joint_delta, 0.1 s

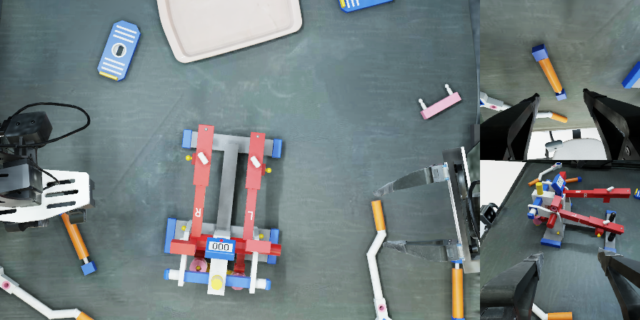R joints 8 -52 73 31 1 -30, -48 -195 185, -16 91 -39, 99 17 -1, 58. L joints 2 -22 53 -18 54 -86, -56 254 85, -25 -10 -96, 14 -99 6, 47. Camera 3 6 871, 3 -2 -100, 0 -100 2

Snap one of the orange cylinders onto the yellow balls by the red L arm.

R500500500500500500501 L502483529499486433499
